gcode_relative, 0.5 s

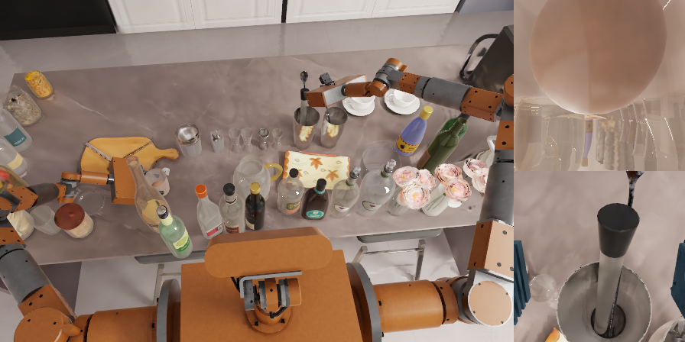R 701 -238 305, 63 34 -69, 42 -91 -7, 55. L 554 322 44, 13 -80 -58, 99 17 -1, 67. Camera -100 28 1202, 50 -5 -86, -9 -100 0

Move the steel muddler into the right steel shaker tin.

T1 G91 G1 X7.7 Y-4.2 Z-12.3 A0.3 B0.5 C-0.9 S55.3
T2 G91 G1 X0.0 Y0.0 Z0.0 A0.0 B0.0 C0.0 S61.8
